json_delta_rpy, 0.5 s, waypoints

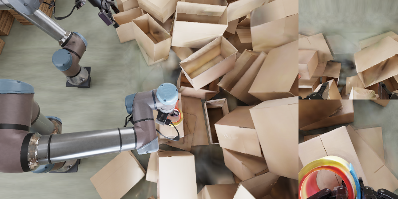R 607 -57 280, 9 2 -100, -91 40 -8, 23. L 378 344 534, 49 1 -87, -2 100 0, 87. Camera 513 -247 1047, 1 33 -94, 100 -2 0

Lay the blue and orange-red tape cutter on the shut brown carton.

{"right": {"position": {"x": 2.4, "y": -3.0, "z": -6.9}, "rotation": {"roll": 0.1, "pitch": -0.5, "yaw": -0.5}, "grip": 0.00}}
